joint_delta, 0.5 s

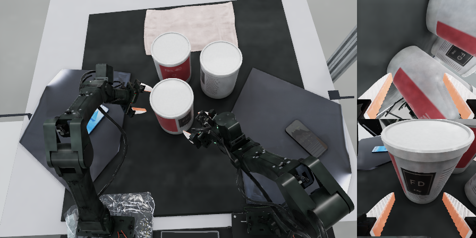R joints 32 93 35 28 -18 -8, 332 -28 130, 55 69 -47, 77 -63 -2, 84. L joints 2 125 90 -41 50 -46, 448 148 104, 14 -76 -63, 56 -47 69, 88. Camera 17 -33 957, 38 7 -92, -2 -100 -8

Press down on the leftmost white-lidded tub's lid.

R572373681131665592474 L575589719192352947476
